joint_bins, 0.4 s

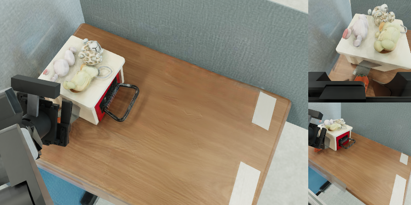R joints 52 91 29 11 29 29, 243 207 25, 73 14 -67, 20 -98 1, 66. Camera 1 -162 846, 43 20 -88, 43 -90 0

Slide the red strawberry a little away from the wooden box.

128 128 129 127 128 129 226
